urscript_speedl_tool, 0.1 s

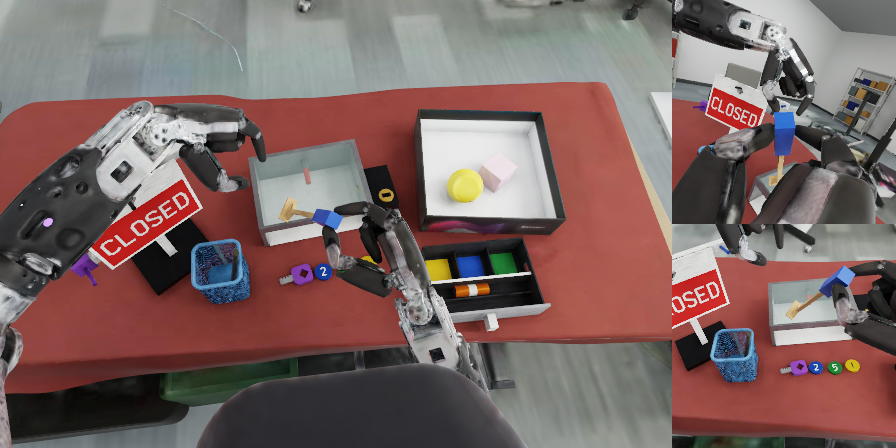R -6 485 257, -85 -7 52, 51 -35 79, 18, tips 19 18 141, 20 61 144, 4 36 88, -12 31 84, -31 31 83. L -119 503 348, 57 81 -14, 49 -20 85, 32, tips 14 16 141, 13 72 146, 15 37 84, 30 31 80, 47 27 75. Camera 766, -1 89 46, 100 1 0

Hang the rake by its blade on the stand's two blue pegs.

speedl(in_tool([0.000, 0.000, 0.000, 0.00, 0.00, 0.00]), a=5) # right
rq_move(255) # right
set_thumb([0.000, 0.000, 0.000]) # right
set_index([0.000, 0.000, 0.000]) # right
set_middle([0.000, 0.000, 0.000]) # right
set_ring([0.000, 0.000, 0.000]) # right
set_little([0.000, 0.000, 0.000]) # right
speedl(in_tool([0.002, -0.002, -0.004, 0.00, 0.00, 0.00]), a=5) # left
rq_move(169) # left
set_thumb([0.000, 0.000, 0.000]) # left
set_index([0.000, 0.000, 0.000]) # left
set_middle([0.000, 0.000, 0.000]) # left
set_ring([0.000, 0.000, 0.000]) # left
set_little([0.000, 0.000, 0.000]) # left
